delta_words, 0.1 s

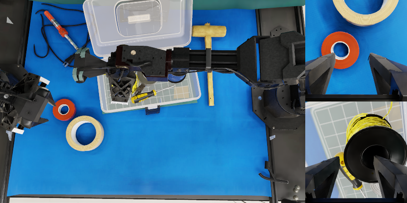R -63 685 192, -11 99 1, 6 0 100, 40. L -269 669 101, 38 91 -15, -38 0 -93, 40. Camera 793, 4 98 20, 100 -5 0

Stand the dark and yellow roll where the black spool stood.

R right 3 down 14 near 2 tipright 1 open 1 L right 0 open 1
